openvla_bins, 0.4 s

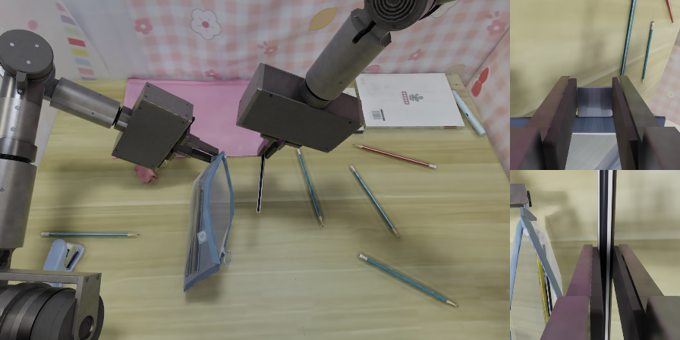R 18 -33 520, -36 40 84, 93 24 28, 6. L -89 -31 592, 80 33 50, 59 -54 -60, 16. Camera 586, 2 -49 -87

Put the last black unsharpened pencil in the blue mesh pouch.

112 133 118 133 123 135 0 128 128 128 128 128 128 0
